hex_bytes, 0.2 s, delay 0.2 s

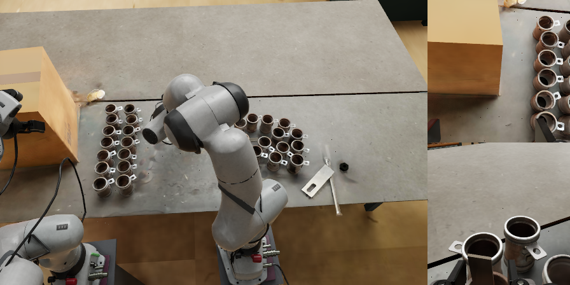R -117 1076 889, 34 46 82, 92 0 -39, 42. L -606 810 557, -6 89 46, 99 -1 15, 88. Camera 1193, 0 84 54, 100 0 0

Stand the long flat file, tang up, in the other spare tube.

86180172880080080085C800800800800800800000
